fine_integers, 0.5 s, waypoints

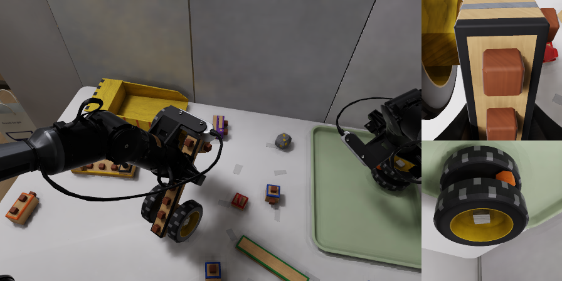R 476 -320 133, 36 -37 -86, 76 65 4, 99. L 312 122 165, 42 -30 -86, -41 -90 11, 31. Camera -20 -9 693, 61 14 -78, 22 -97 0
47611,-32024,13273,11173,23769,-2547,9938,31152,12167,16529,27825,-5612,7120,3121

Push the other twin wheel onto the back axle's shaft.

47482,-32833,12364,11452,23928,-3062,9978,31151,12167,16527,27824,-5612,7121,0
